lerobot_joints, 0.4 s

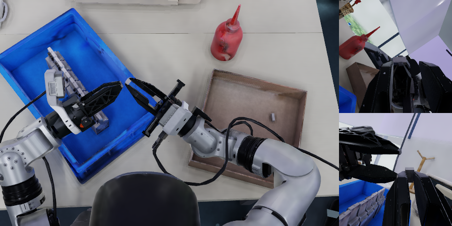R joints -63 -50 88 2 28 -47 -31, 301 18 180, 47 80 38, 70 -60 39, 8. L joints -21 11 26 -17 -89 71 -9, 292 46 186, 52 -83 21, -55 -13 83, 29. Camera -1 0 861, 34 -6 -94, -1 -100 6
{"right_j1.pos": -62.9, "right_j2.pos": -50.3, "right_j3.pos": 88.0, "right_j4.pos": 1.6, "right_j5.pos": 27.8, "right_j6.pos": -46.9, "right_j7.pos": -31.4, "right_grip.pos": 9, "left_j1.pos": -21.3, "left_j2.pos": 11.2, "left_j3.pos": 26.4, "left_j4.pos": -17.2, "left_j5.pos": -89.1, "left_j6.pos": 70.9, "left_j7.pos": -9.0, "left_grip.pos": 35}

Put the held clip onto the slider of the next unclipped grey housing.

{"right_j1.pos": -63.3, "right_j2.pos": -50.4, "right_j3.pos": 86.9, "right_j4.pos": 0.8, "right_j5.pos": 28.6, "right_j6.pos": -46.6, "right_j7.pos": -31.0, "right_grip.pos": 0, "left_j1.pos": -21.8, "left_j2.pos": 10.4, "left_j3.pos": 25.5, "left_j4.pos": -16.8, "left_j5.pos": -89.3, "left_j6.pos": 70.9, "left_j7.pos": -8.5, "left_grip.pos": 37}
